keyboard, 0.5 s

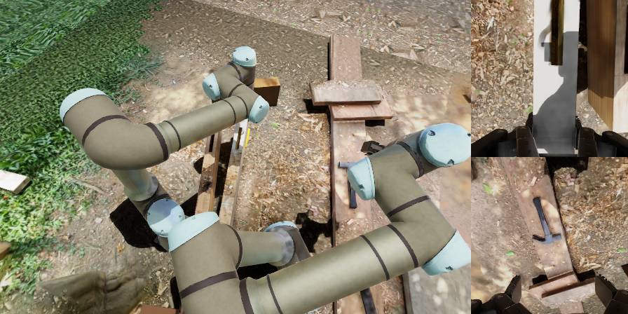R 423 643 387, 21 87 44, -91 0 41, 88. L 30 855 717, 1 100 4, -99 0 16, 44. Camera 1074, 0 85 52, 100 0 0

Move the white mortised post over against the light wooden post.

L> a28 f4 w4 q2 x40
